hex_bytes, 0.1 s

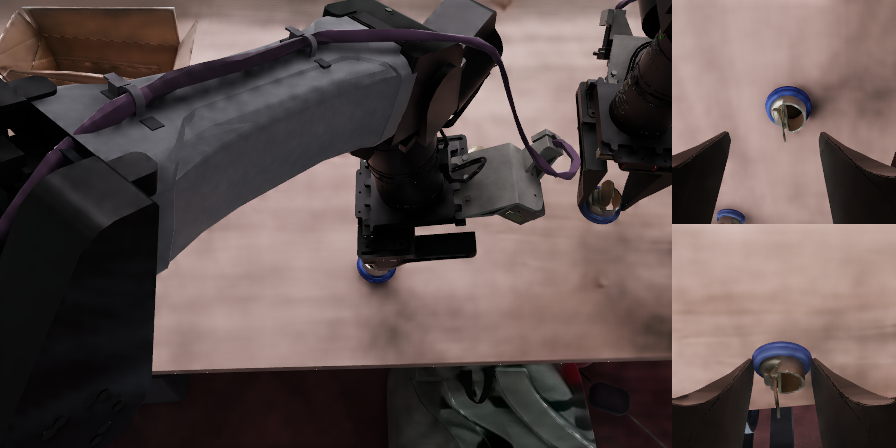R 284 482 329, 3 99 11, 99 -1 -12, 42. L 52 483 281, 26 97 5, -4 7 -100, 67. Camera 544, 0 86 52, 100 0 0

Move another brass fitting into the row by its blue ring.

7C67AE8088097F08CAC4A7547C87E88027C08583CB
